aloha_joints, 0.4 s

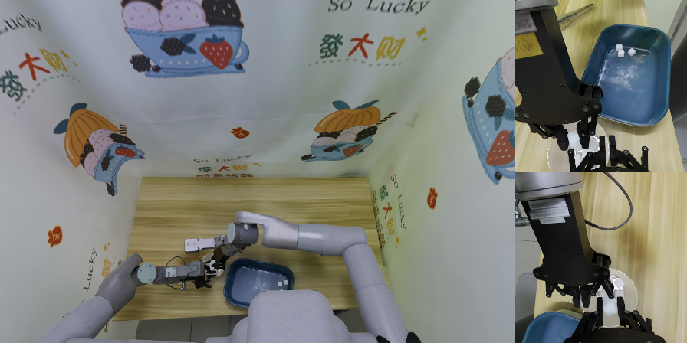R joints 70 -4 -87 -79 52 60 25, 302 221 114, -10 46 -88, 99 7 -8, 20. L joints 19 103 25 -112 -44 -20 -37, 260 231 99, 9 -76 -65, -100 -6 -7, 5. Camera 35 55 1272, 47 0 -88, -5 -100 -2
[0.331, 1.791, 0.437, -1.963, -0.774, -0.354, -0.653, 0.07, 1.230, -0.073, -1.518, -1.381, 0.905, 1.047, 0.436, 0.28]

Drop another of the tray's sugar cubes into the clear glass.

[0.331, 1.791, 0.437, -1.963, -0.774, -0.354, -0.653, 0.00, 1.254, -0.077, -1.558, -1.370, 0.971, 1.016, 0.401, 0.12]
